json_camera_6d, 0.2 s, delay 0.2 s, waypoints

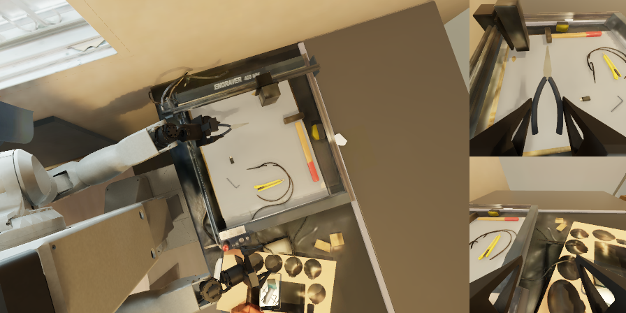R 104 366 920, 88 -29 38, 33 94 -4, 89. L -60 -99 971, 75 -13 64, 21 98 -5, 52. Camera 1068, 0 -5 -100
{"right": {"position": [0.104, 0.366, 0.920], "rotation": [0.347, -0.163, -0.924, 0.334, 0.942, -0.041], "gripper": 0.089}, "left": {"position": [-0.060, -0.099, 0.971], "rotation": [0.622, -0.175, -0.763, 0.210, 0.976, -0.053], "gripper": 0.052}}

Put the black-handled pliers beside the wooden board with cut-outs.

{"right": {"position": [0.104, 0.366, 0.920], "rotation": [0.347, -0.164, -0.924, 0.334, 0.942, -0.041], "gripper": 0.089}, "left": {"position": [-0.040, -0.088, 0.972], "rotation": [0.619, -0.174, -0.766, 0.209, 0.977, -0.053], "gripper": 0.010}}
